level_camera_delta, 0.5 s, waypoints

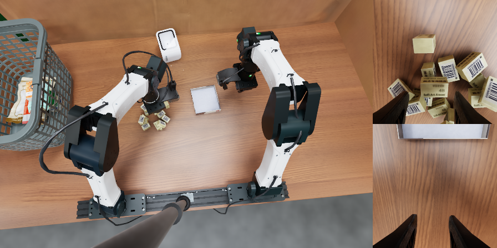R 199 723 393, 1 100 -1, -16 1 99, 31. L -133 760 329, 0 100 7, 40 6 -91, 44. Camera 824, -1 95 32, 100 1 0

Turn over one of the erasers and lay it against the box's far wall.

R500500500500500500499 L496524496494501502499
